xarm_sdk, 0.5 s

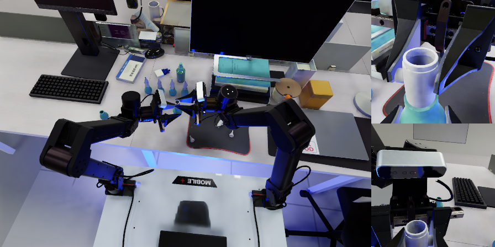R 282 82 197, -8 99 6, 99 8 8, 23. L 280 88 150, 31 -93 -16, -95 -32 0, 38. Camera -156 32 819, 49 2 -87, 7 -100 1
right.set_servo_cartesian([282.1, 81.8, 197.3, 50.9, -84.3, -136.3])
right.set_gripper_position(226)
left.set_servo_cartesian([280.4, 87.6, 149.9, 178.6, -80.5, -70.0])
left.set_gripper_position(366)

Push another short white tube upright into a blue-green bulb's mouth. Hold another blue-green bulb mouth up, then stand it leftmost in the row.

right.set_servo_cartesian([283.7, 81.3, 195.2, 18.4, -86.2, -102.8])
right.set_gripper_position(0)
left.set_servo_cartesian([281.3, 88.2, 149.3, 178.3, -80.4, -69.3])
left.set_gripper_position(0)
